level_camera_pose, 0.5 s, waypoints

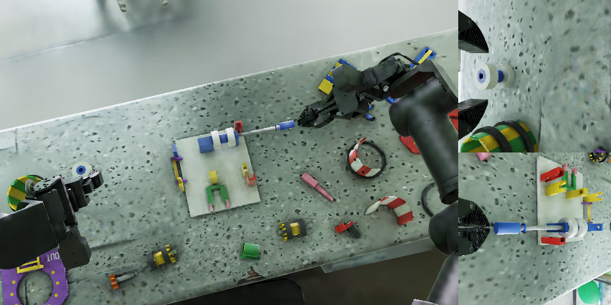R 183 966 398, -69 71 -15, -21 1 98, 0. L -340 937 245, -13 87 48, -96 0 -27, 61. Camera 1018, 0 95 31, 100 0 0
R546742349431571485479501598000 L415734311487587548404500473061

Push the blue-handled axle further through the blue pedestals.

R543741349431571485478500598000 L415734311487587548404500473062
